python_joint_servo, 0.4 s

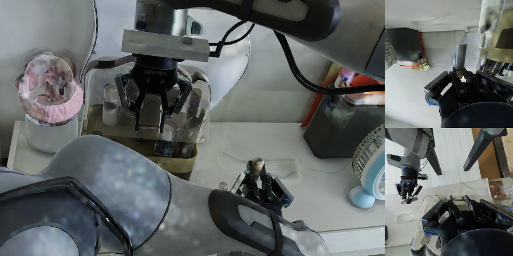R joints 137 -53 -95 -91 -35 80 54, 518 -124 266, -39 4 -92, 14 99 -1, 41. L joints -39 63 -38 -87 145 92 -133, 498 -369 158, 98 -19 5, 19 98 -1, 25. Camera -3 -3 751, 70 -28 -66, -20 -96 19
right.servo_j([2.383, -0.918, -1.659, -1.591, -0.617, 1.405, 0.934])
right.gripper.move(0.041)
left.servo_j([-0.672, 1.092, -0.670, -1.521, 2.524, 1.606, -2.316])
left.gripper.move(0.025)

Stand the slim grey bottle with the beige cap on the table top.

right.servo_j([2.379, -0.920, -1.655, -1.589, -0.623, 1.414, 0.924])
right.gripper.move(0.000)
left.servo_j([-0.766, 1.294, -0.601, -1.309, 2.577, 1.635, -2.347])
left.gripper.move(0.000)
